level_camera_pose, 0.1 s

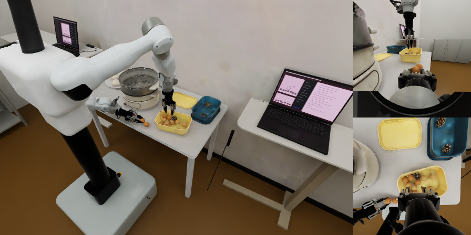R -50 811 923, 0 100 0, 83 0 -56, 51. L -244 883 930, 93 30 -23, -24 0 -97, 36. Camera 913, 0 68 74, 100 0 0
R487703481500600500583500444051 L439721482593530477476500403036

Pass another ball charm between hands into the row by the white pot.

R489703481500600500581500441051 L439723482592530477476500403024
